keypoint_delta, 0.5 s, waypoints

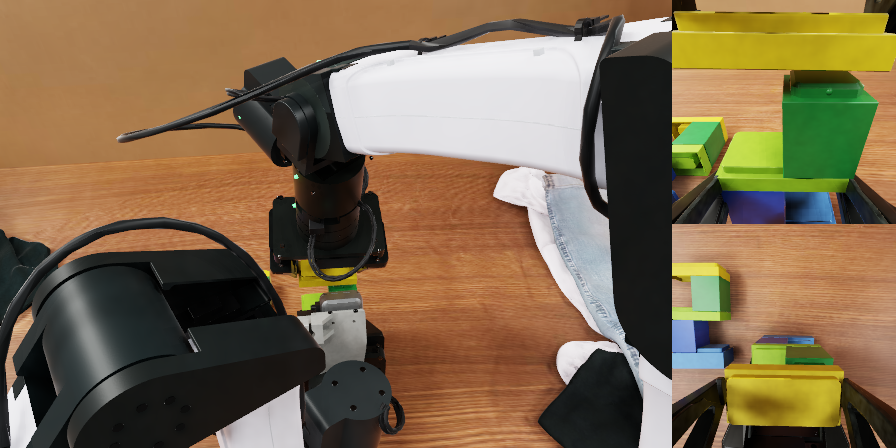R -23 415 398, -5 95 29, 100 3 8, 61. L -23 493 389, -9 8 99, 100 1 9, 61. Camera 543, -2 66 75, 100 3 0

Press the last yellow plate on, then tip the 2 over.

R499506502513503498493500495 L501500500489501498510500500
